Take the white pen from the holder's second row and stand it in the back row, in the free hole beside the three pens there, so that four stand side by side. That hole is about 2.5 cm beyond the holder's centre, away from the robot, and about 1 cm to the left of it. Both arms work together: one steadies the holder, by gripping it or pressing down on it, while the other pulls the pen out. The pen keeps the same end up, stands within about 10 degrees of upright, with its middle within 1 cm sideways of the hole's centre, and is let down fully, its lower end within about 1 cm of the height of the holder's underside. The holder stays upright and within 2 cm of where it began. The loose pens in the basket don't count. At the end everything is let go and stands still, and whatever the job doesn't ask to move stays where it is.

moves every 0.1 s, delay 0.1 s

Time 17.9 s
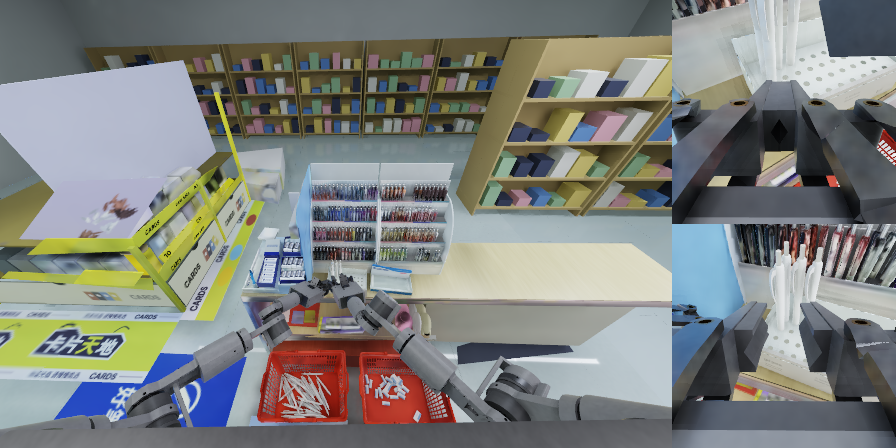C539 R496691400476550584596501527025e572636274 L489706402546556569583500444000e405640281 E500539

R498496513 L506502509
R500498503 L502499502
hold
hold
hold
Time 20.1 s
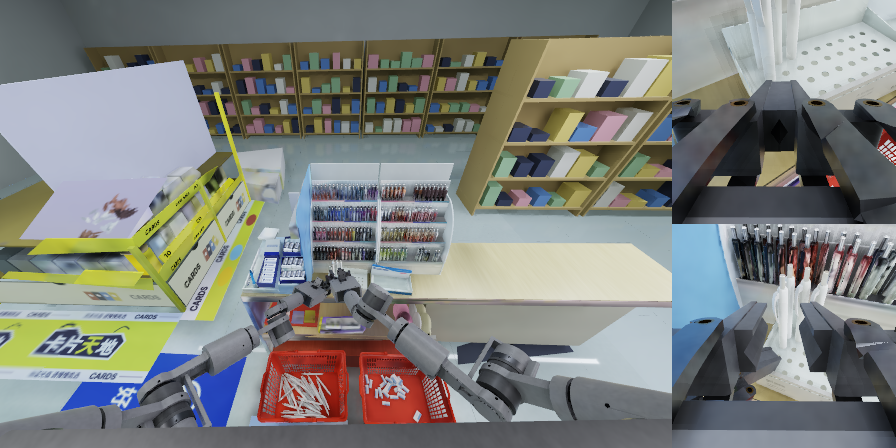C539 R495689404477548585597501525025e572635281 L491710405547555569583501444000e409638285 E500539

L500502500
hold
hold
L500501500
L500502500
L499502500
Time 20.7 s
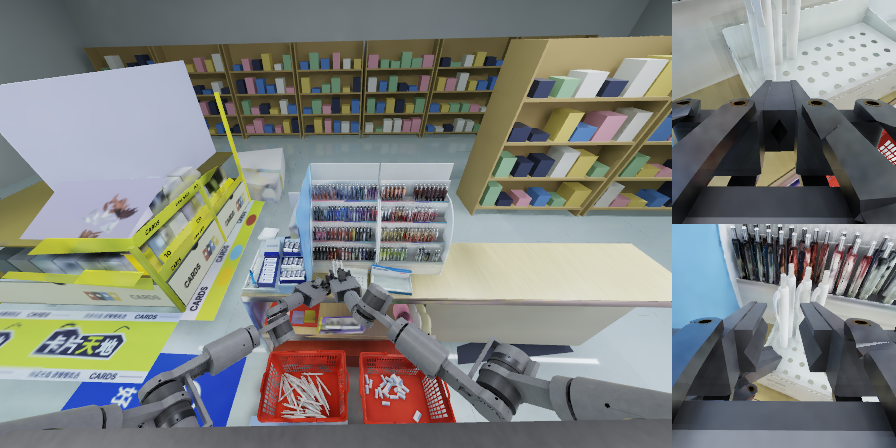C539 R495689404477548585597501525025e572635281 L491710405547555569583501444000e410638285 E500539

L500502500
L500502500
hold
Le496500502
L500502500e496500502
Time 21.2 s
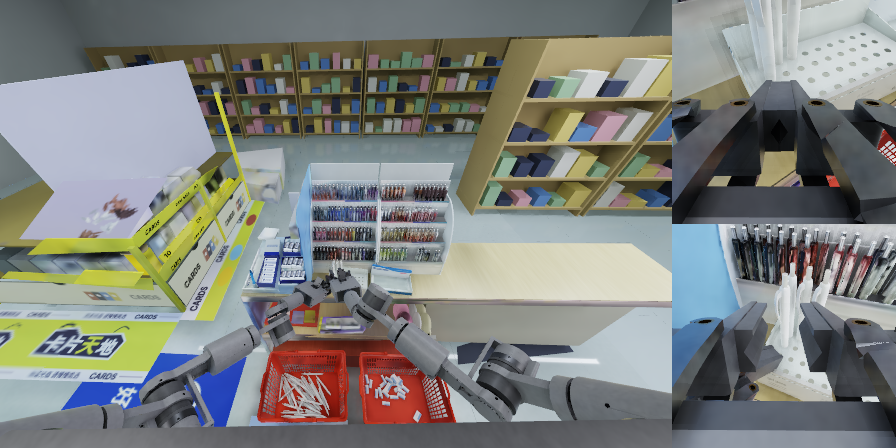C539 R495689404477548585597501525025e572635281 L491710406547555569583500444000e410638285 E500539

L499502500
hold
hold
R499504505 L499502500
R499509510 L500502500
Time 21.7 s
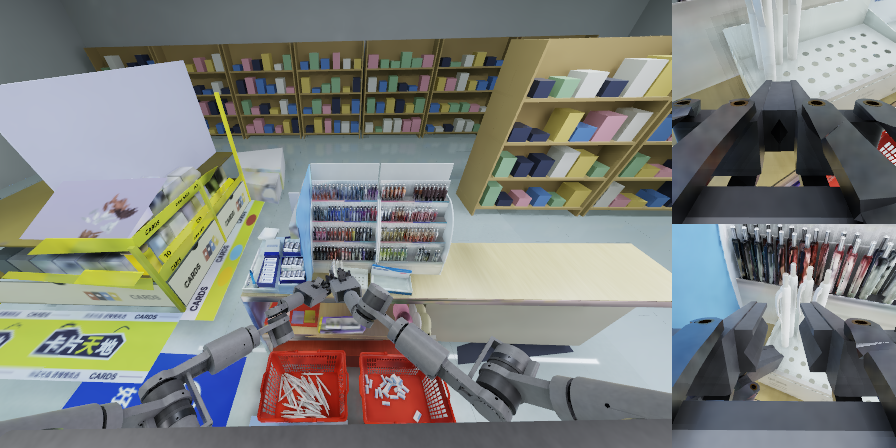C539 R495691405478549584597501525025e572634283 L492710406547554570583501444000e409637286 E500539

R498509512
R497507514e500493521
R497503514e501493522
R498499514 L499500499
R498499510
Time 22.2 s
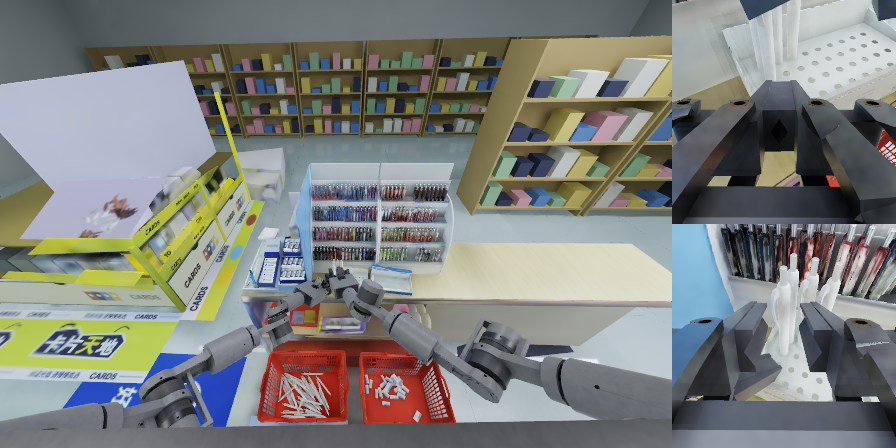C539 R495694411478549584597500525025e571631290 L492710406547554570582501443000e409637286 E500539

R498499506 L499502500
R499499503
hold
hold
hold
R498500500500500500481 L500500499
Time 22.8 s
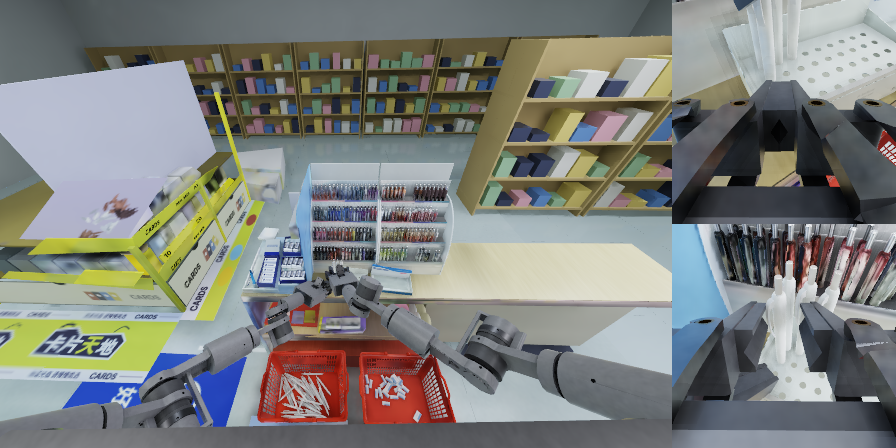C539 R494694413478549584597500525025e570629292 L492710406547554569582501443000e409637286 E500539

R498500500500500500481
R499499500500500500488
hold
R499489500 L499502500
R500479500
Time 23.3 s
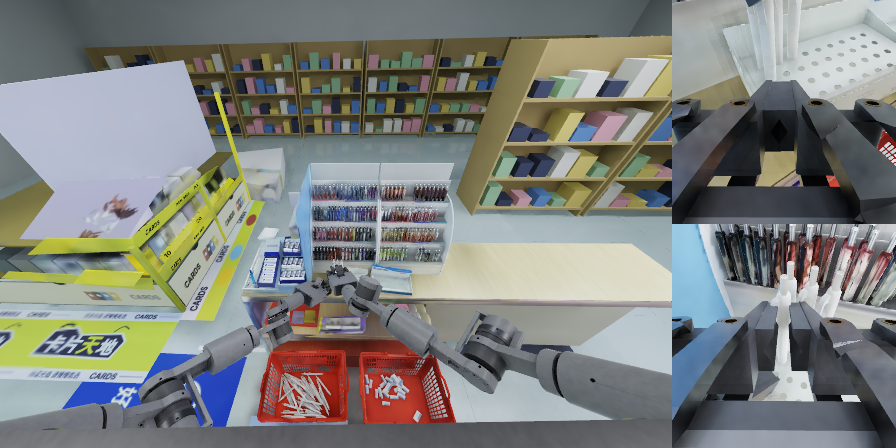C539 R494693413478549584597500525008e570629293 L492710406547554570583501444000e409637286 E500539

R500473500e512505502
R501471500e512504505
R504475499500497500500
R507479498500495501500
R512489497500491501500
